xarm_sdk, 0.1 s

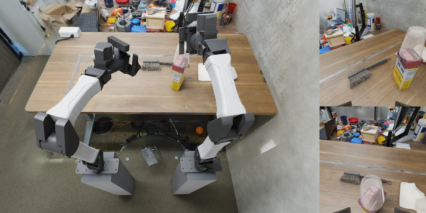R 424 -183 354, 87 14 -48, 15 -99 0, 74. L 414 75 265, 76 -56 -33, -60 -80 0, 74. Camera -185 -34 861, 52 -2 -85, -2 -100 1
right.set_servo_cartesian([423.7, -183.3, 353.8, -180.0, -61.1, 8.8])
right.set_gripper_position(850)
left.set_servo_cartesian([414.3, 75.1, 265.0, -179.7, -70.5, -36.9])
left.set_gripper_position(850)

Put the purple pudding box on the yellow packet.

right.set_servo_cartesian([399.7, -186.6, 350.2, -180.2, -58.5, 9.0])
left.set_gripper_position(846)
